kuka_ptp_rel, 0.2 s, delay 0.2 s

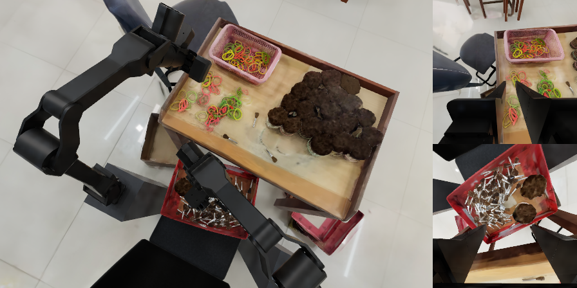R joints 66 120 85 -56 0 -95, 156 36 161, -1 -4 -100, 33 94 -4, 83. L joints -6 98 78 -33 1 0, 450 258 307, 59 -8 -80, -12 -99 1, 17. Camera 106 10 921, 22 9 -97, 44 -90 1

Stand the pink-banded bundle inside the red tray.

R: PTP_REL {A1 -0.15, A2 -1.07, A3 -0.43, A4 -0.63, A5 0.01, A6 -0.17}
R: GRIP(83.2)
L: GRIP(17.3)
